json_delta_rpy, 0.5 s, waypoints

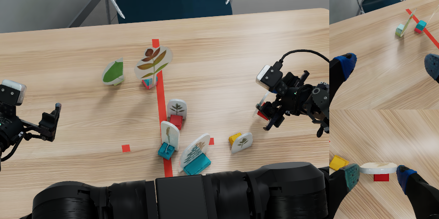R 335 -258 128, 50 34 -80, 71 -68 16, 47. L 342 260 219, 78 -41 -47, -46 -89 0, 92. Camera -154 39 1120, 44 -5 -90, -11 -99 0

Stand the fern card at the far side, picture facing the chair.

{"right": {"position": {"x": 98.4, "y": 29.4, "z": -3.1}, "rotation": {"roll": 4.5, "pitch": 3.8, "yaw": -33.7}, "grip": 0.01}, "left": {"position": {"x": 0.0, "y": 0.1, "z": 0.0}, "rotation": {"roll": 0.0, "pitch": 0.0, "yaw": -0.1}}}
